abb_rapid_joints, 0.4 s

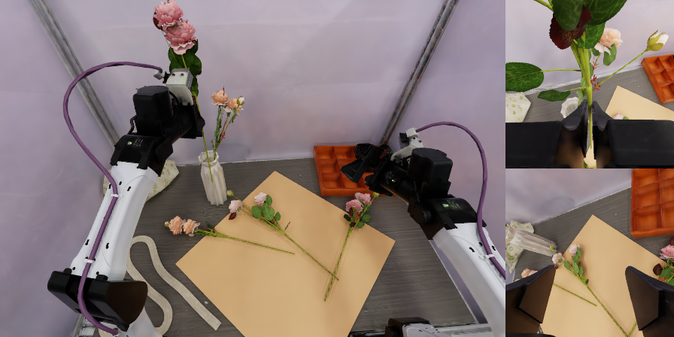R joints -1 65 65 -21 -12 28, 366 -256 317, 92 21 -34, 0 -86 -51, 89. L joints -14 101 120 -33 4 -4, 491 167 436, 92 -31 -24, -30 -95 9, 5. Camera -73 48 831, 69 -2 -73, -6 -100 -3
T_ROB_R: MoveAbsJ [-1.1,65.1,65.4,-20.7,-12.4,28.1], vmax, fine, tool0;
T_ROB_R: g_MoveTo 89.4;
T_ROB_L: MoveAbsJ [-14.2,101.1,120.5,-33.1,4.2,-3.7], vmax, fine, tool0;
T_ROB_L: g_MoveTo 4.7;

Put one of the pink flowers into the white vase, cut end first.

T_ROB_L: MoveAbsJ [-10.2,109.1,132.9,-25.0,12.8,1.8], vmax, fine, tool0;
T_ROB_L: g_MoveTo 0.0;
